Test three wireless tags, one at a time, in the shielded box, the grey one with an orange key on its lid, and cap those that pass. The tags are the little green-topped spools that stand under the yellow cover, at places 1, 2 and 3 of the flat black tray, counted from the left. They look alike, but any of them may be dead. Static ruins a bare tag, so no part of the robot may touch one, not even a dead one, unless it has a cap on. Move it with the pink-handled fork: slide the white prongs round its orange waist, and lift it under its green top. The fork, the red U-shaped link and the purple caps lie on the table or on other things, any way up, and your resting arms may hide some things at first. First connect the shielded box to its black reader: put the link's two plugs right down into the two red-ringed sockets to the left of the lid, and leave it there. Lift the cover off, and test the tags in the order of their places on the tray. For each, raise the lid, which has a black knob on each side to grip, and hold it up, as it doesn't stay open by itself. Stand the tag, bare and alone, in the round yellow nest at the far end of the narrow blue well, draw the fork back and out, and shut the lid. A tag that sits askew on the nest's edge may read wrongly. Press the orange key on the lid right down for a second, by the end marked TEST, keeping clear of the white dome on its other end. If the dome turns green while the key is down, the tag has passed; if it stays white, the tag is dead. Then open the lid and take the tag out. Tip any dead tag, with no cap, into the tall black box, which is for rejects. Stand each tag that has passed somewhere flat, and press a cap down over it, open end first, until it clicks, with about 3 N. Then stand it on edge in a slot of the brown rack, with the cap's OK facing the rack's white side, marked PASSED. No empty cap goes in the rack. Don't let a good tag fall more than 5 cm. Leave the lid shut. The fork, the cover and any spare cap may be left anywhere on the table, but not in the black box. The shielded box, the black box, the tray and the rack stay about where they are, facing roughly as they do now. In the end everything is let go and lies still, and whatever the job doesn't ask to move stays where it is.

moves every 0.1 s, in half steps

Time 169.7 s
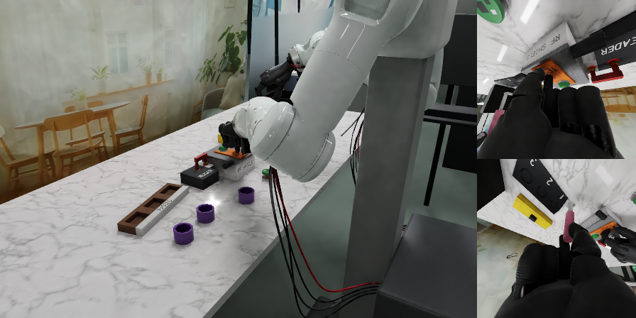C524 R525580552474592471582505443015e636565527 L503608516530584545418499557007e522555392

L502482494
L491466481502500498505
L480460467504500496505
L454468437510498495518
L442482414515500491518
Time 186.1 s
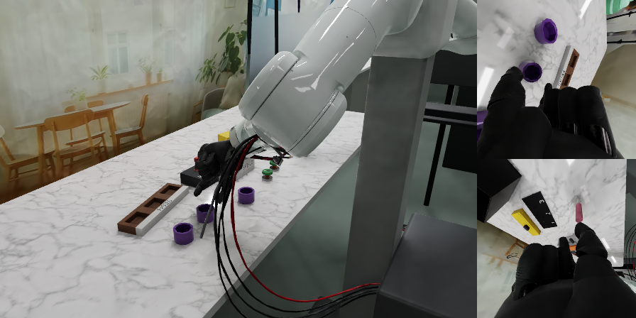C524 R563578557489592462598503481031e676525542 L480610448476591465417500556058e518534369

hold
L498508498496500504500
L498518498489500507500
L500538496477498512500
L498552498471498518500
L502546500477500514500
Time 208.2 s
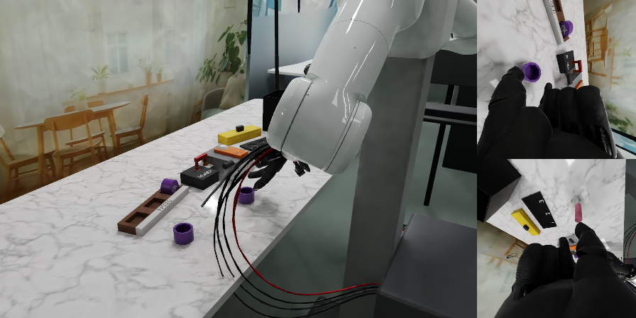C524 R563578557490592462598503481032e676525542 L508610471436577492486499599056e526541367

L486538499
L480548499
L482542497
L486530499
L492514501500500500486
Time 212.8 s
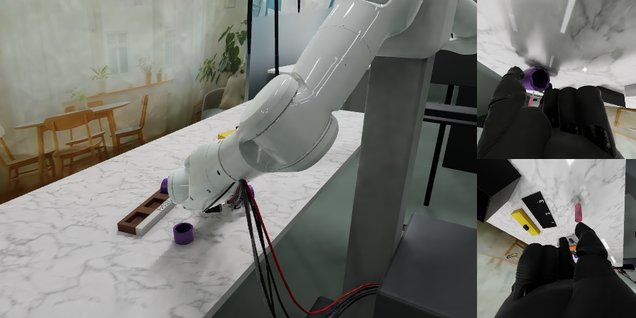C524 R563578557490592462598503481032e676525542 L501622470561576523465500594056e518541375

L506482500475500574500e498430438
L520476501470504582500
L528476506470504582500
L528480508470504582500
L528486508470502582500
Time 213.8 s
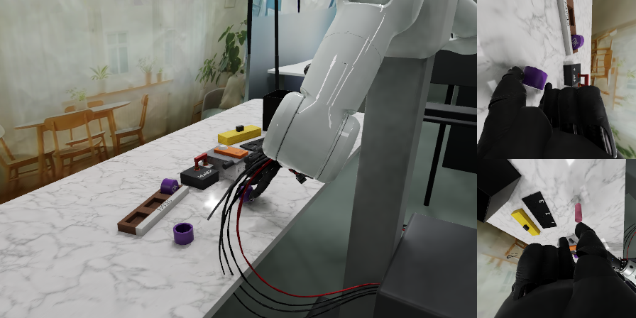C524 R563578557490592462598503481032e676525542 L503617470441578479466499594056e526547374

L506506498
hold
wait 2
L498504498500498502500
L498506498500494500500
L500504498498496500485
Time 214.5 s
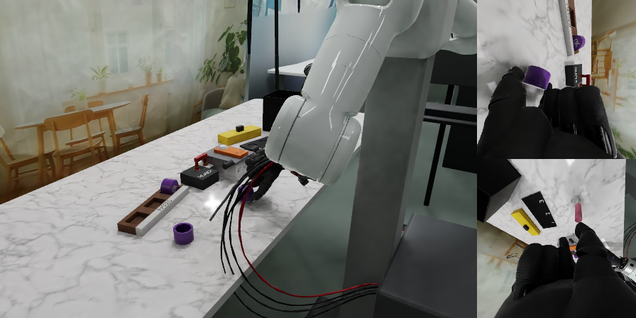C524 R563578557490592462598503481032e676525542 L504618470440577478464499593056e526548375

L498500500500498500485
L498500500500500500494
hold
hold
hold
hold
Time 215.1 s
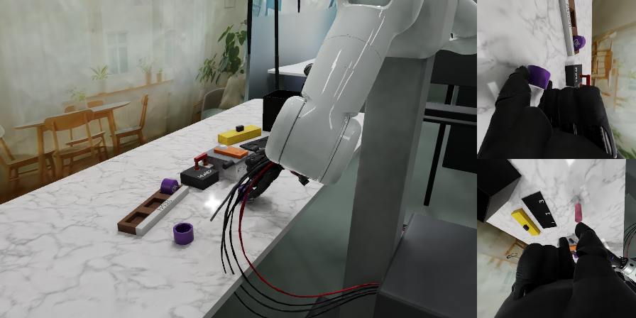C524 R563578557490592462598503481032e676525542 L504619470440577477464500593043e527548375

L498500500500500500483
L500500500500500500483
L500500500500500500489
L500500500500500500489
L500500500500500500489
L500490500502500494490
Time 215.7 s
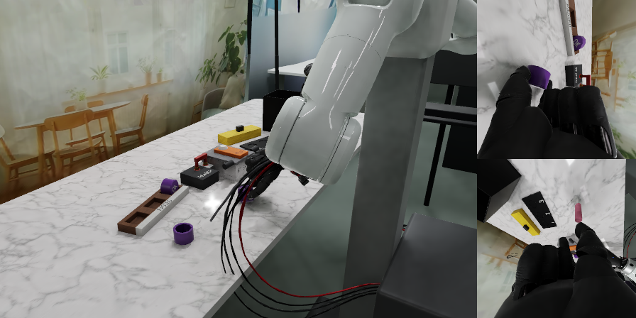C524 R563578557490592462598503481032e676525542 L504619470441578477464500593041e526548375

L498478500505500488490
L501460512514496475490
L504450524523494463490
L516460557537486456490
L527478578543478451490
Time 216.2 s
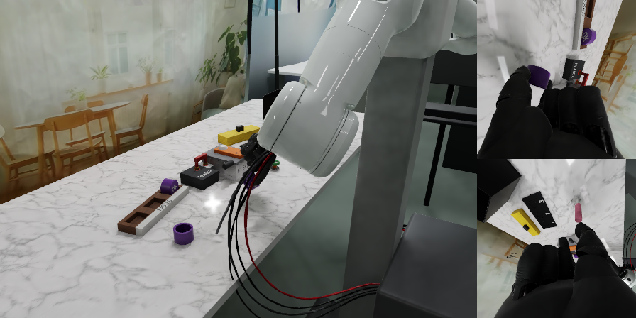C524 R563578557490592462598503481032e676525542 L508612477470595491456495590041e524544372

L538490589546474445490
L536496587546474445490
L536498587546474447490
L536498585544474447490
L538498585544474445490
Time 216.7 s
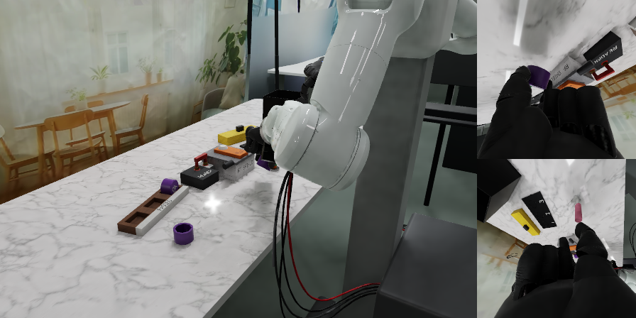C524 R563578557490592462598503481032e676525542 L518610500518594531433489573041e531553378

L536500583544474445490
L537504581542474445490
L537506579540476447490
L526516554527484464490
L514524529513490481490
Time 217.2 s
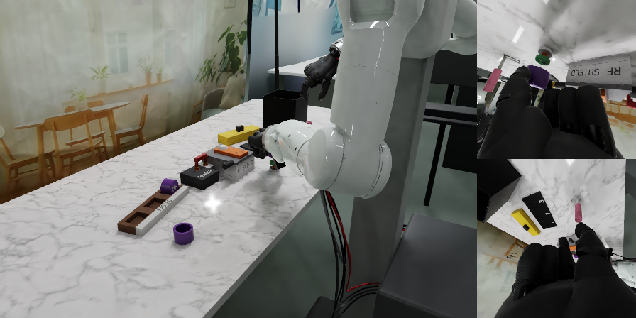C524 R563578557490592462598503481032e676525542 L527611517542566562418499557041e543563387

L505522510505494492490
L504514504
L502508500
hold
hold
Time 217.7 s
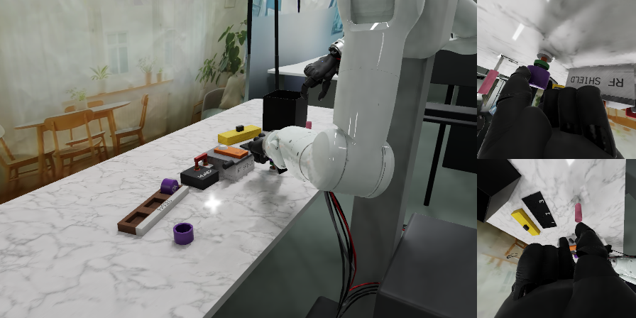C524 R563578557490592462598503481032e676525542 L527614518543564564417500556041e545564389

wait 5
L500502504504500502490
L498506506508500503490
L498514502
L498516500
L500512500
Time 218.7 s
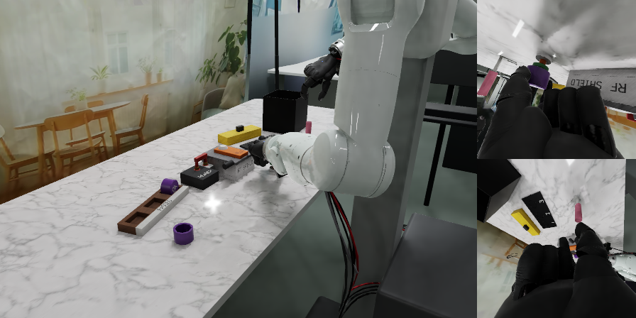C524 R563578557490592462598503481032e676525542 L527616519542562566417497556041e546564390

L500512500
L498514500
L498512502
L498512502
L498512502
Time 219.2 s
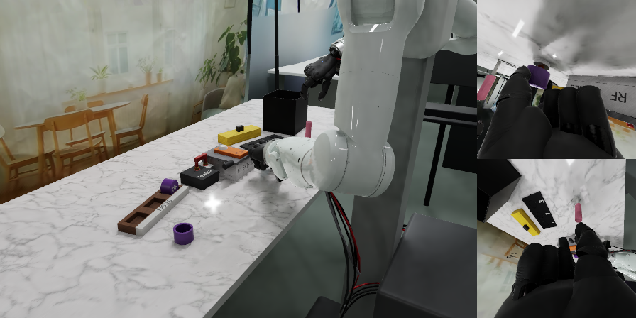C524 R563578557490592462598503481032e676525542 L527620519542562566417497556041e546565391

L498512500
L498510502
L498512502
L498512502
L498516498
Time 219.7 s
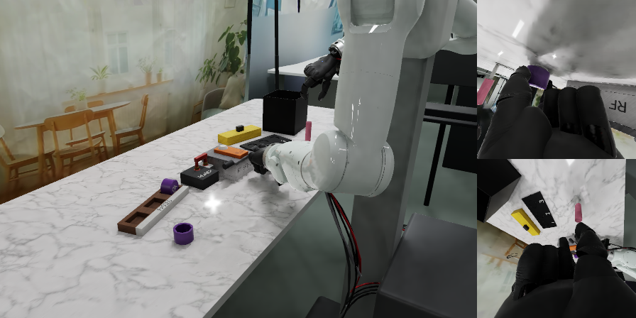C524 R563578557490592462598503481032e676525542 L527622519542562566417497555041e546565392

L498514500
L498512500
L500506500
L500506498
L498506498
L498506498
L500506498
L500506498
L498506498
L500506496
L500494496
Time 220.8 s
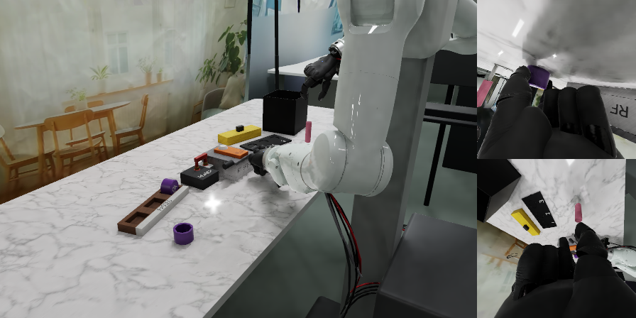C524 R563578557490592462598503481032e676525542 L527623519542562566417497556041e546565393

L500484496
L491456491498504506490
L483432491499506510490
L457412477497512522490
L440404464494520532490
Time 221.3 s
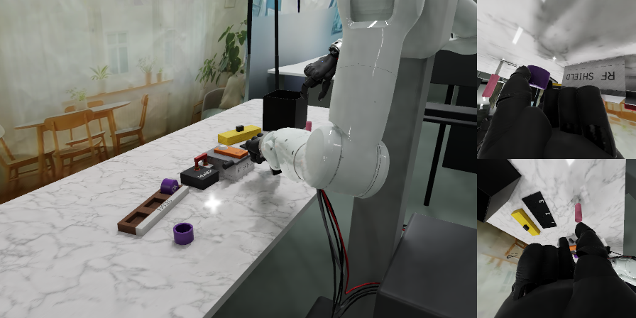C524 R563578557490592462598503481032e676525542 L525614516541567561420494560041e542562387

L423406457493524540490
L421412455491526541490
L415432448489528545490
L410446444489528547490
L404468437486530551490
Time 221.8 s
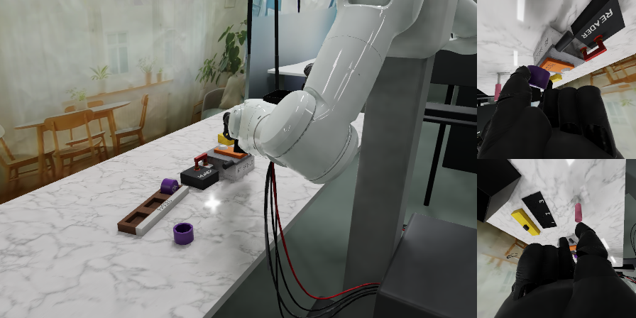C524 R563578557490592462598503481032e676525542 L503597501523587543446475581041e524546374

L400480435486534553490
L396490433484534553490
L394494431484532555490
L396494431484532555490
L399496429484532553490
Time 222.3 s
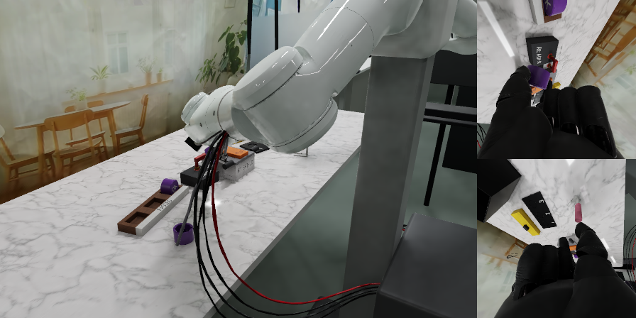C524 R563578557490592462598503481032e676525542 L481596485493595529484470594041e516533369

L398498431484532551490
L400504431483532551490
L404518435485530549490
L406530437487528547490
L414546440487526543490
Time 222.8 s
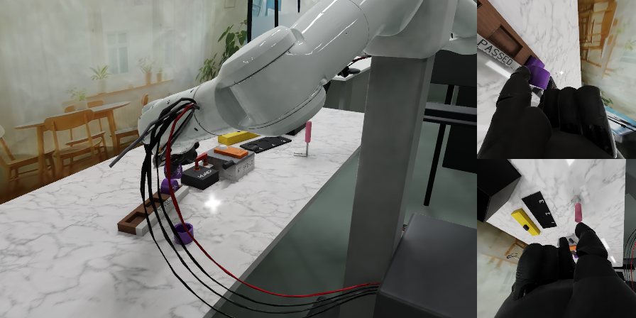C524 R563578557490592462598503481032e676525542 L455601467454586524527488596041e512527369

L421554447487526541490
L448550464490518527490
L469540480495508514490
L488524497500504506490
L496516502
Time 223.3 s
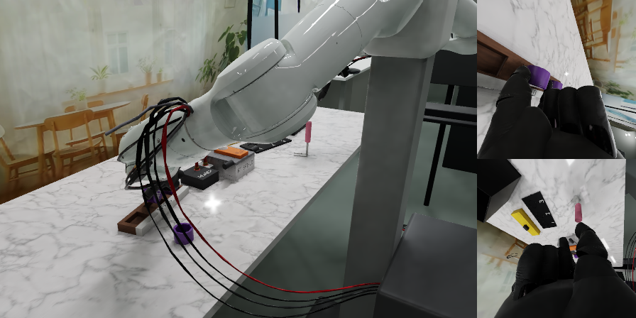C524 R563578557490592462598503481032e676525542 L445612459442578524538500592041e510531373

L500504504
L500498504
L500496504
L500496504
L500496504
L500496504
L500496504
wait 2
L502502502
L504506502
L502516500
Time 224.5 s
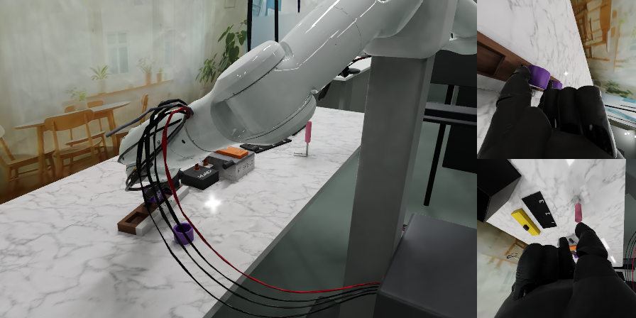C524 R563578557490592462598503481032e676525542 L445612460442577525539499592041e510531374

L500524498
L502518496500500500514
L502508496
L500504496498500500496
L500504496498500500490
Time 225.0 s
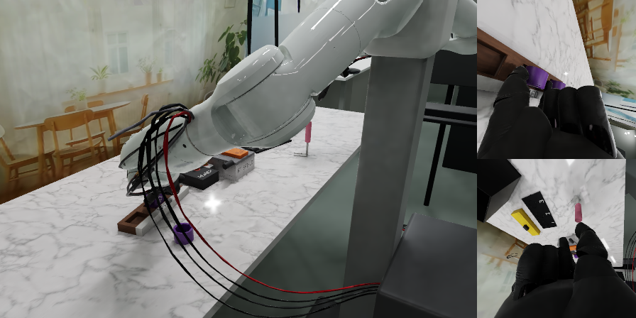C524 R563578557490592462598503481032e676525542 L445615460442577525539499592043e510533375

L500502496500500500495
hold
L500502496
hold
L500502498500500498513
L500502498500500498513
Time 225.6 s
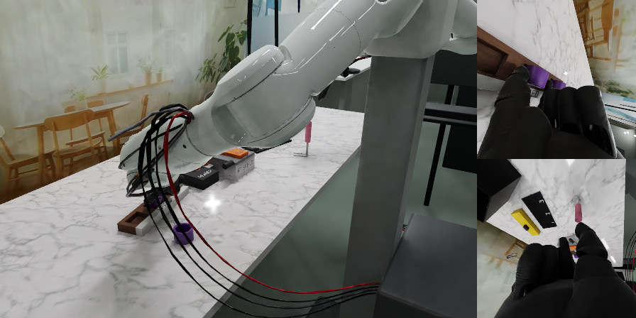C524 R563578557490592462598503481032e676525542 L445615460442577526539499592046e510533375

L500500500498498500507
hold
hold
hold
L500488498
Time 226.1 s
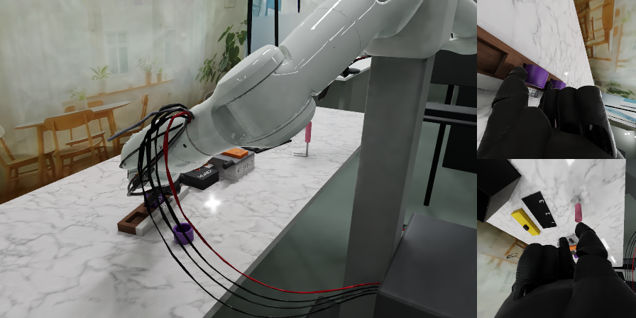C524 R563578557490592462598503481032e676525542 L446615460442578525539499592049e510532375

L502476496
L506454498
L508438499
L506444498
L504460498
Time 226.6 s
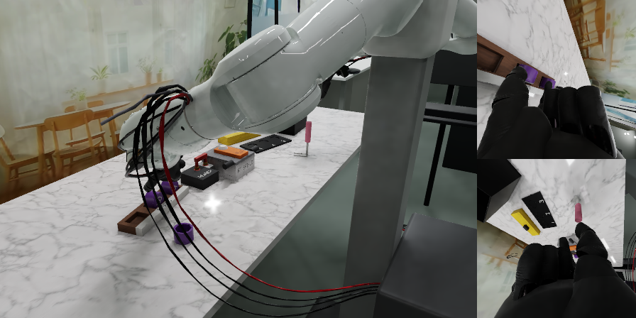C524 R563578557490592462598503481032e676525542 L447604459442578525539500592049e510526370

L504482500
L502492502
hold
hold
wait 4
L502486498
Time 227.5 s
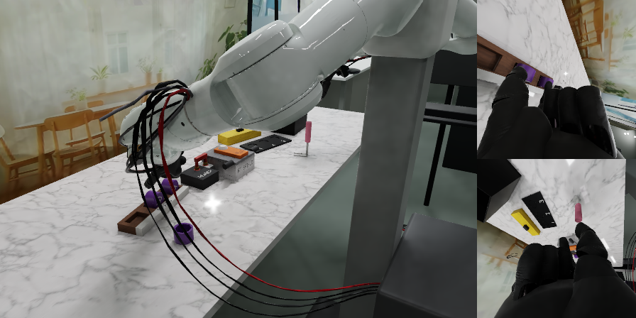C524 R563578557490592462598503481032e676525542 L447602459442578525539500592049e511524368

L506474494
L513446489502500500507
L521428485500502500507
L517436489500502502506
L512456495
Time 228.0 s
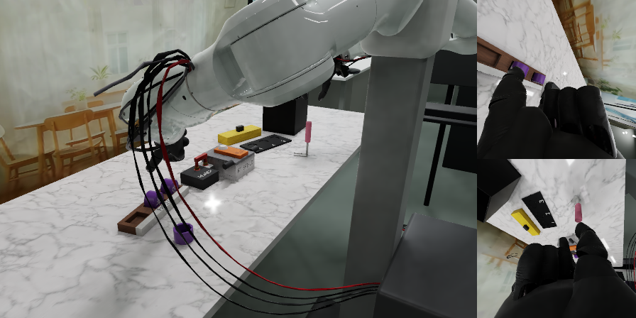C524 R563578557490592462598503481032e676525542 L450589457442577525539499592056e512515363

L508482497
L502494498
hold
hold
hold
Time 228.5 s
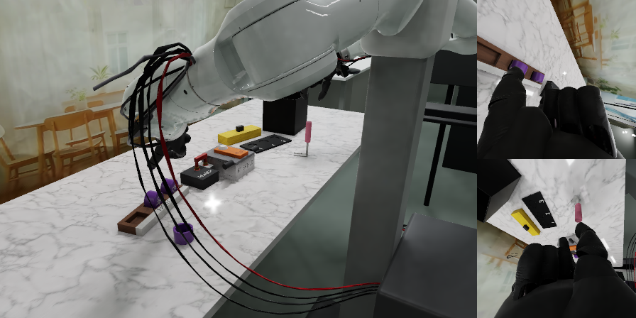C524 R563578557490592462598503481032e676525542 L451587456442577525539499592056e513513362

hold
hold
hold
hold
hold
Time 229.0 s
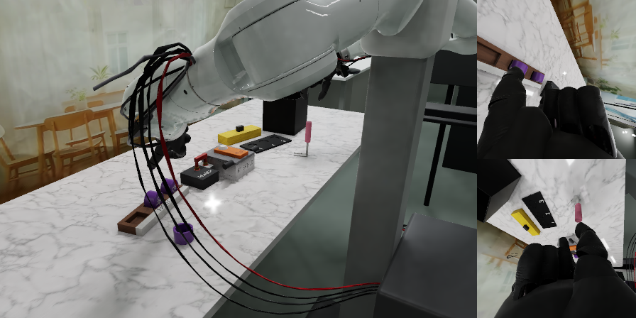C524 R563578557490592462598503481032e676525542 L451587456442577525539499592056e513513362

hold
hold
hold
hold
hold
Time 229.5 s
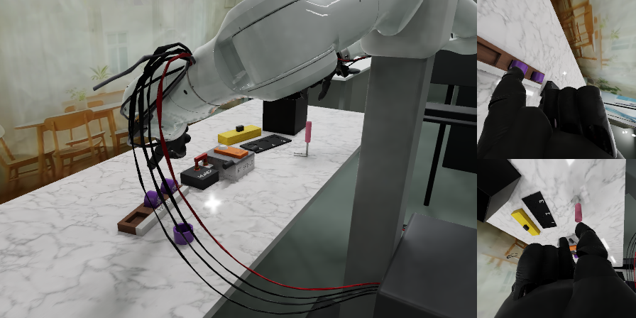C524 R563578557490592462598503481032e676525542 L451587456442577525539499592056e513513362

done
